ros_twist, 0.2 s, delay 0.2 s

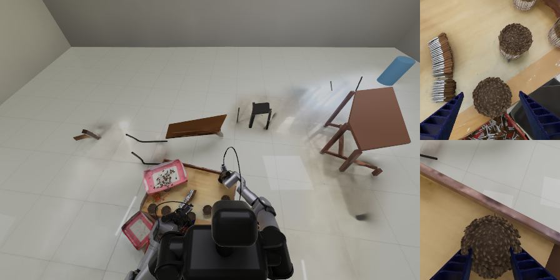R 547 -72 35, 50 14 -86, 26 -97 0, 48. L 242 190 87, 44 -44 -79, -71 -71 0, 88. Camera -54 62 1333, 62 -1 -79, -1 -100 1

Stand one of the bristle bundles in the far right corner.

right_twist: {linear: {x: 0.000, y: 0.000, z: 0.001}, angular: {x: -0.01, y: 0.03, z: 0.00}}
right_gripper: {position: 0.062}
left_twist: {linear: {x: 0.000, y: 0.000, z: 0.000}, angular: {x: 0.00, y: 0.00, z: 0.00}}
left_gripper: {position: 0.088}
